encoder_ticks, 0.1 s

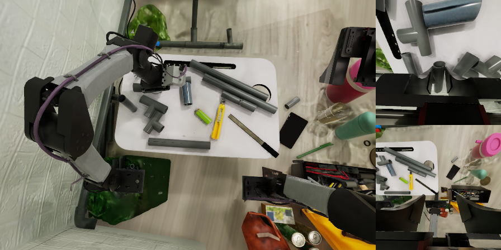R joints -12 85 111 -88 -6 -10, 271 -327 306, 47 0 -88, -1 -100 0, 87. L joints -17 110 77 -50 19 72, 343 150 34, 1 -35 -94, -100 1 -1, 31. Camera 56 -2 712, 22 4 -98, 6 -100 -3
1915,3016,3312,1045,1984,1934,87,1851,3302,2926,1474,2267,2872,31

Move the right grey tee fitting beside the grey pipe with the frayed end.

1915,3016,3312,1045,1984,1934,87,1850,3308,2907,1498,2260,2866,0
